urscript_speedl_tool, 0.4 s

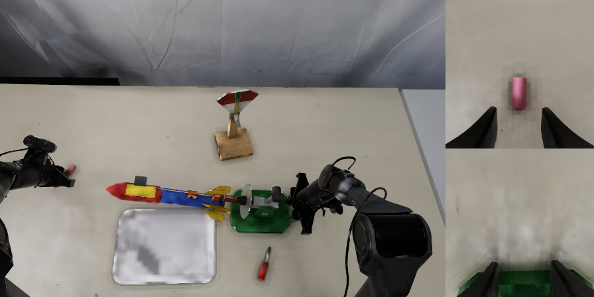R 234 909 308, -24 97 1, -3 0 -100, 40. L -409 870 396, 15 87 47, 95 0 -31, 33. Camera 926, 4 88 48, 100 -4 0

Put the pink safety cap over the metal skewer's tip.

speedl(in_tool([0.000, 0.000, 0.000, 0.00, 0.00, 0.00]), a=5) # right
rq_move(151) # right
speedl(in_tool([-0.001, 0.001, 0.054, 0.00, 0.00, 0.00]), a=5) # left
rq_move(173) # left
